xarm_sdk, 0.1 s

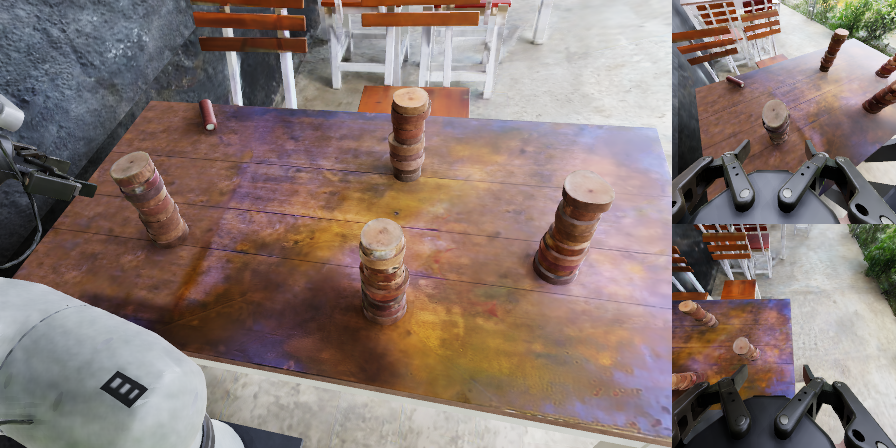R 349 -347 402, 50 -2 -87, -2 -100 1, 88. L 328 566 226, 54 -32 -78, -48 -88 3, 88. Camera -97 -1 707, 62 22 -75, 23 -97 -10
right.set_servo_cartesian([348.8, -347.3, 402.3, 179.2, -29.8, -0.6])
right.set_gripper_position(850)
left.set_servo_cartesian([327.6, 566.5, 226.3, 178.0, -39.1, -27.6])
left.set_gripper_position(850)

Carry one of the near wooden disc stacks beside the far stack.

left.set_servo_cartesian([322.3, 598.1, 161.9, 179.5, -47.0, -36.6])
